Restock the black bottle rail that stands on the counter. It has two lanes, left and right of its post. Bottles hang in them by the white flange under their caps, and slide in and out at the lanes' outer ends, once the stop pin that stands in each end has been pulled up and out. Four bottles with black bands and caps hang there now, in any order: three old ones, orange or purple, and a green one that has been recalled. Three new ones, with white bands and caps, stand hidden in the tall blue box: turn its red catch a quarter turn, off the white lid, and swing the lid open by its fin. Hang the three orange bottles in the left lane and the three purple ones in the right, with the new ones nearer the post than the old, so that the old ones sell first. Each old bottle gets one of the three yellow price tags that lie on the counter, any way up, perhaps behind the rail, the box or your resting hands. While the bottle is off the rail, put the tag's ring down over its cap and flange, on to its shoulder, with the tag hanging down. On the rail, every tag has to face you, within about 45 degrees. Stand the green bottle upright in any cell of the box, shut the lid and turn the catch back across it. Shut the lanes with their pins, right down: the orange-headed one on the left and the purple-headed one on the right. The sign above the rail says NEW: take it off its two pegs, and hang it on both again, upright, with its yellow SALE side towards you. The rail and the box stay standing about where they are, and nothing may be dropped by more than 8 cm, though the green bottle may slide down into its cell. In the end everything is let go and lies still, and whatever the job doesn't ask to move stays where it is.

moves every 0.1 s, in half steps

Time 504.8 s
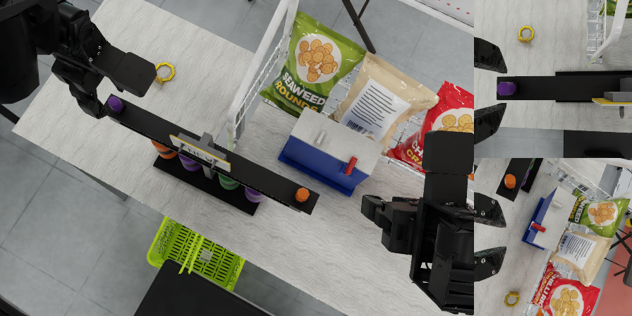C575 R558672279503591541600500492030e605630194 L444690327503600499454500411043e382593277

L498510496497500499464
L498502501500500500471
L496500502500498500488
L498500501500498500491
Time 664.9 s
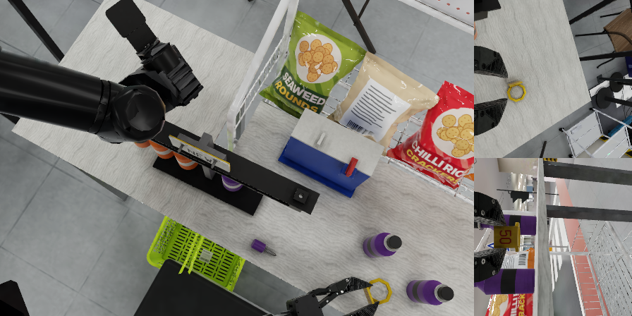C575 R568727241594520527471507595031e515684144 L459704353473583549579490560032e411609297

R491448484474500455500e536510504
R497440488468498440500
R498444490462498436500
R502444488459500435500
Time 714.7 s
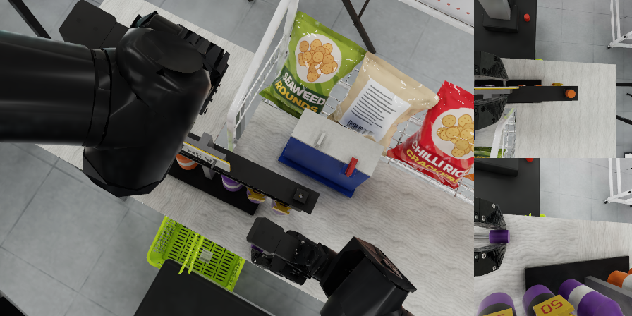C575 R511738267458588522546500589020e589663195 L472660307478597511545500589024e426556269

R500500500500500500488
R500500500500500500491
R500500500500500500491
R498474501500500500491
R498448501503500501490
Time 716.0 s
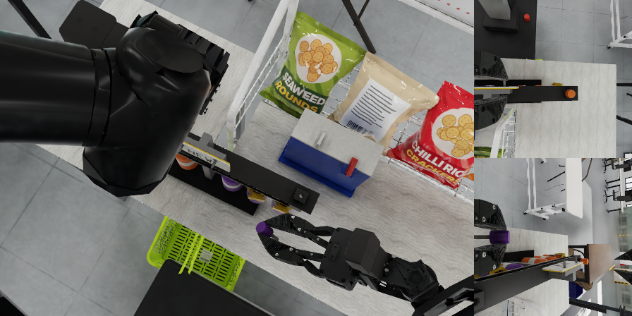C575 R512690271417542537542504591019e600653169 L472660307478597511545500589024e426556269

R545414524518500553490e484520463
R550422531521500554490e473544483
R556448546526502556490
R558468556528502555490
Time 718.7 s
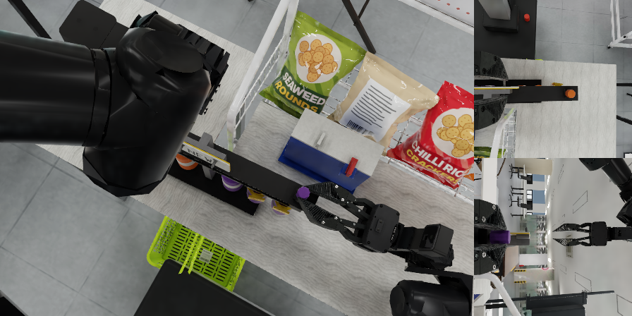C575 R529689285411475538539499592019e576679182 L472660307478597511545500589024e426556269

hold
hold
hold
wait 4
R500500500500500500523
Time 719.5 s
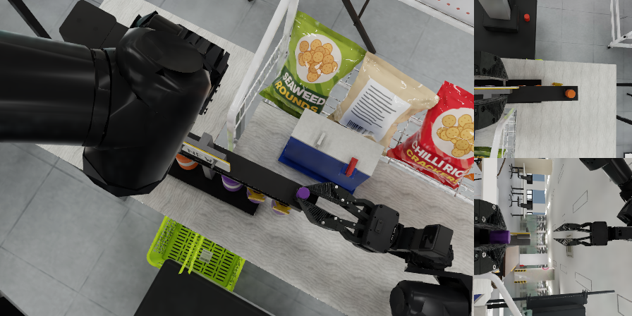C575 R529690285411476538540499592021e577678182 L472660307478597511545500589024e426556269

R500500500500500500523
R520486491498500501519 L511512489493502488500
R542474480498502501509 L521524478485504476500
R552478465494518496521 L542540460476498458500
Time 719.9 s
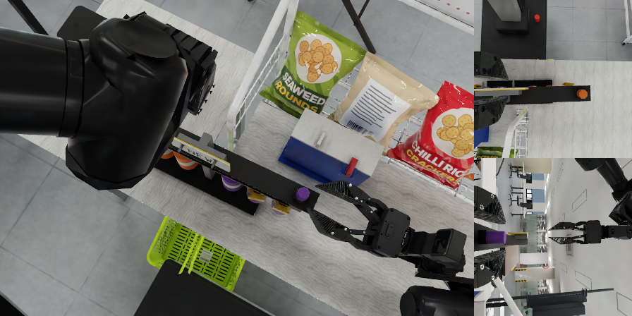C575 R534687283412476542543501590043e580675176 L476663304491600504547500589024e420559272

R549490451488530492519 L561550450469494448500
R541504433481538491514 L575548453475494456500
R536504430480542489506 L584544462482494468500
R520506439485530491500 L568534475492500482500
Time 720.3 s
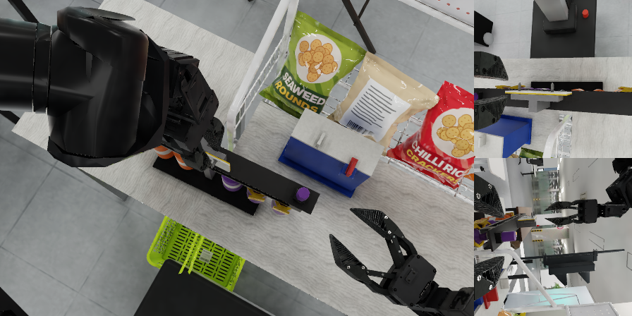C575 R544688272427489567567507574059e589663152 L492673296519598490544501590024e411569280

R508502457491518495500 L544526490499504492500
R502500480496508500500 L522512495e519496505
R499498492 L506504499e510494498
R500496500
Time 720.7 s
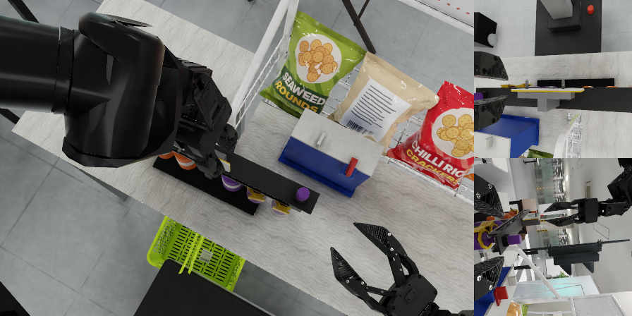C575 R544688268431492572571509570059e591657146 L496675295522597489545500589024e414570281

R501496502
R501496502
hold
hold
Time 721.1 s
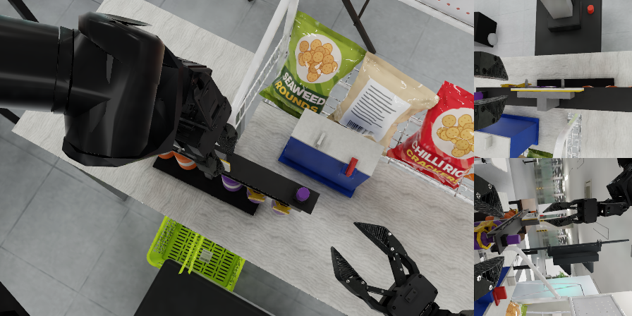C575 R544688268431492572571509570059e591657146 L496675295522597489545500589024e414570282

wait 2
L506518499
L513536499
L508540494
L506534493
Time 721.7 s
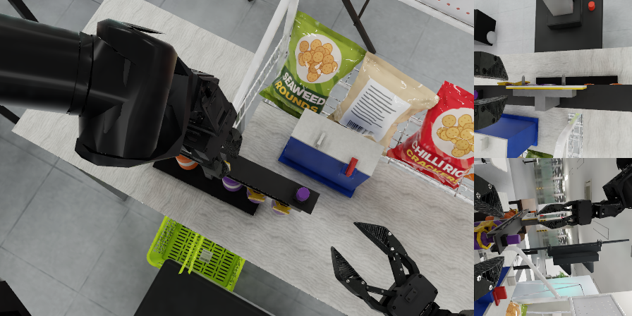C575 R544688268431492572571509570059e591657146 L498681295522597490545499589024e417572284

L502520495498500501476
L500508496498500501476
L500502500498500501483
hold
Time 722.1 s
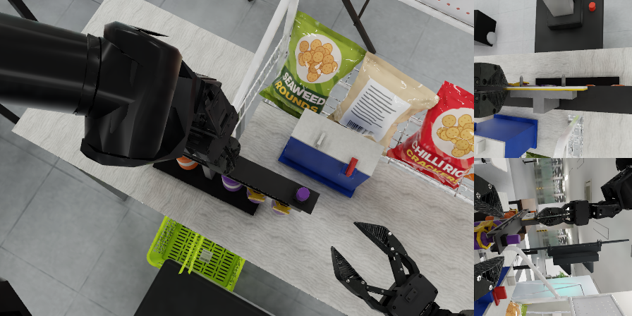C575 R544688268431492572571509570059e591657146 L498682295522597489545500589004e418572284

hold
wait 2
L491500480
L481496460
L479496457498492501496
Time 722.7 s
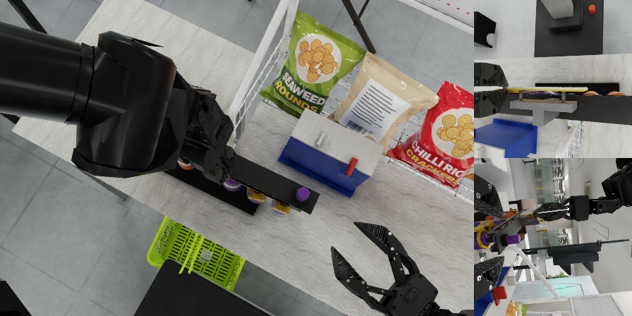C575 R544688268431492572571509570059e591657146 L496683290521597489544501590004e417572283

L486494473500484500496
L491490484500460500496
L491488489500440500496
L490488496502434499496
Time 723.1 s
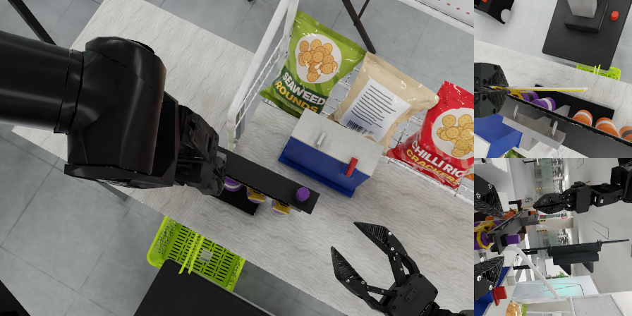C575 R544688268431492572571509570059e591657146 L494681287524597497511501599004e415569281

L484490504502432499496
L480492509500434500496
L478494509498438501496
L474494511498436501496
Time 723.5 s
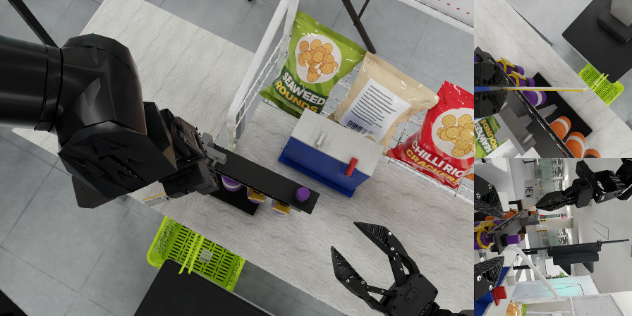C575 R544688268431492572571509570059e591657146 L490680289523597509462501593004e412566277

L471496513500432500496
L467496514501432502496
L464498513498430501496
L465498515500432500496e472504490
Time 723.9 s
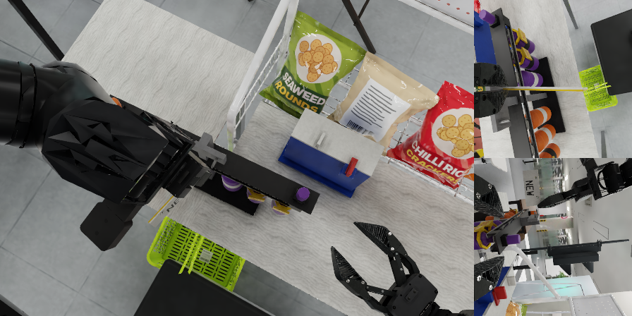C575 R544688268431492572571509570059e591657146 L484679293515597520421500561004e409563273

L463500511498436501496e472508495
L469500509497436499496
L468500511500434500496
L466502508498434501496
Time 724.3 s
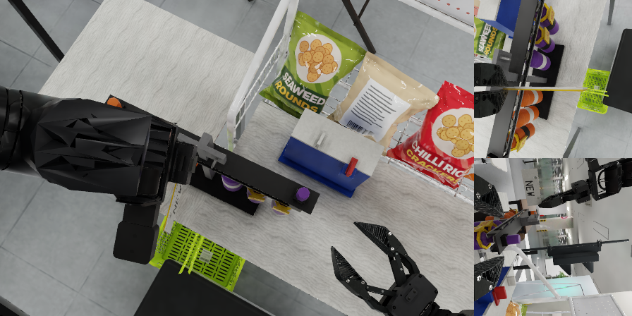C575 R544688268431492572571509570059e591657146 L477679296504597524401501516004e406564272

L466504508498436501496e502504506
L473502507500438500496e508508514
L479504502500442500496
L483506501498442501496
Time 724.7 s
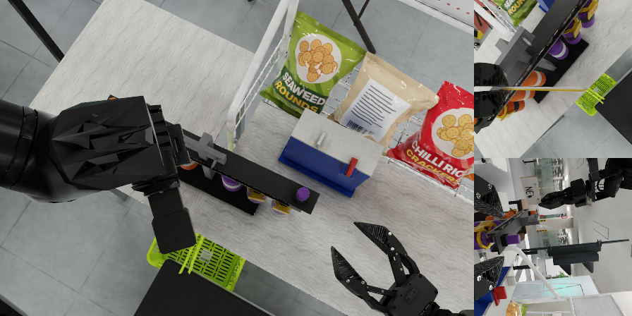C575 R544688268431492572571509570059e591657146 L471680299492597523405500468004e409565274

L484506503497438499496
L490504507499438498496
L494504507500440500496
L501506508500440500496
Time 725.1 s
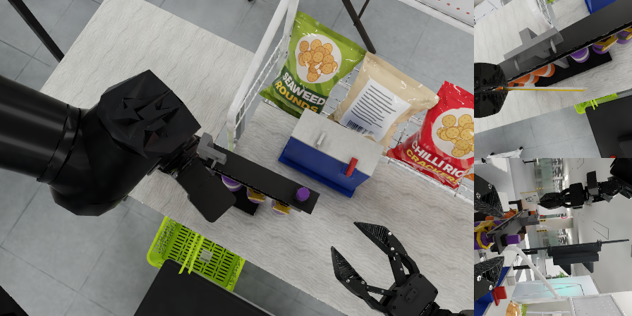C575 R544688268431492572571509570059e591657146 L467681301482597517431500428004e416567279

L507506510499440498496e540534542
L510504509499458498496e527530532
L510504504499474498496
L507500501500488500496
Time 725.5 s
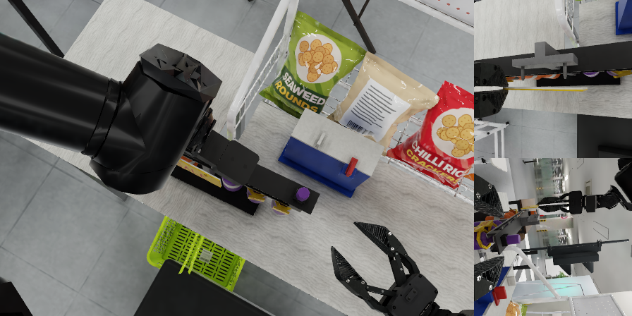C575 R544688268431492572571509570059e591657146 L467682302478597511453500412004e422571284

L506500499
hold
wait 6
L503498507502498499496
L506498515503496501496
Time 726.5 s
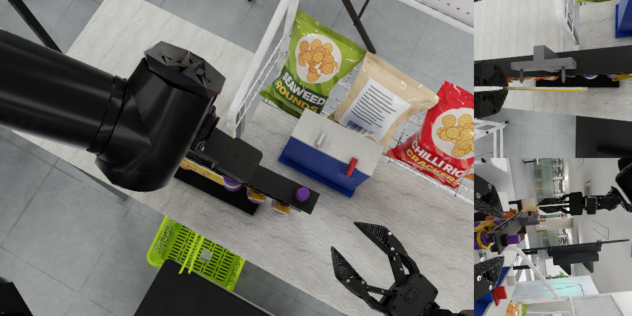C575 R544688268431492572571509570059e591657146 L468682303478597512455500411004e423572285

L507498517
L507500517
L509502520
L511504526
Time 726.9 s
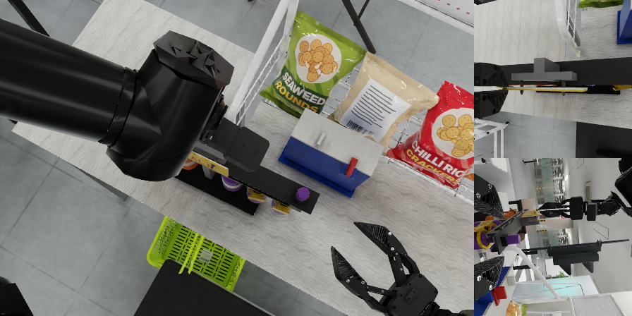C575 R544688268431492572571509570059e591657146 L470682307478597512455501411004e425572285

L506504515
L501502506
hold
hold
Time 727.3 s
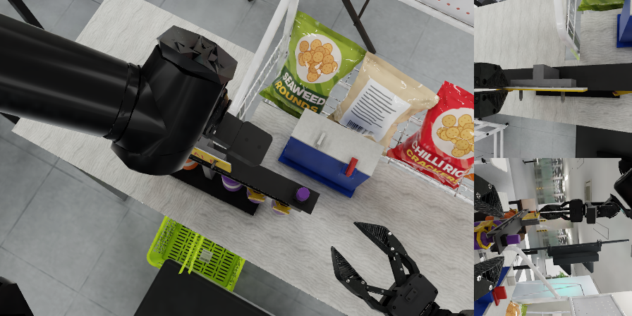C575 R544688268431492572571509570059e591657146 L471682308478597512455501410004e426572285

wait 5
L499500498500500500516
L499500498500500500516
L505480496500500500514
L508458494500500500507
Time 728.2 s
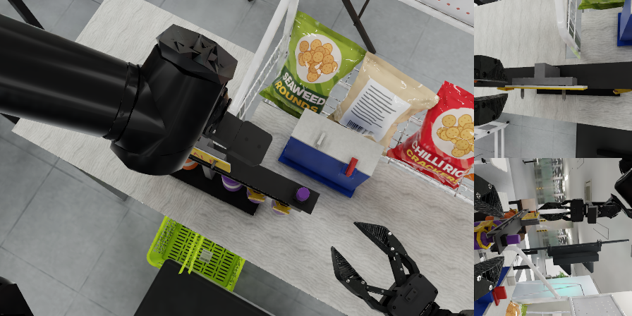C575 R544688268431492572571509570059e591657146 L471680308477597511456500410018e425571284

L494450507
L476454521
L445460530
L427462538
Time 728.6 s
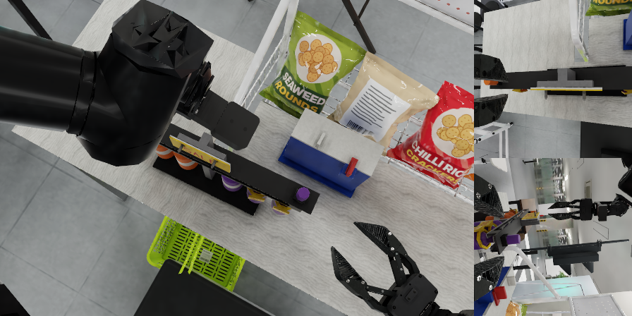C575 R544688268431492572571509570059e591657146 L464671312477597512455500411019e418567279

L439472530
L458482520
L480492509
L493498503
